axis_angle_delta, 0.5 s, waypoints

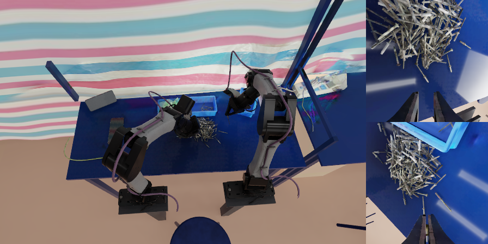R 328 -176 110, -11 55 -83, 35 -76 -55, 2. L 250 -20 94, 9 -48 -87, 18 -85 49, 14. Camera -172 44 973, 48 -1 -88, -6 -100 -2

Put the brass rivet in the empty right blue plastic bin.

right position: 5.4 -5.8 -0.7; rotation: -0.54 -0.72 0.44 20.3; gripper: 0.0
left position: -0.5 1.0 -3.0; rotation: 0.75 0.24 0.61 18.4; gripper: 1.3
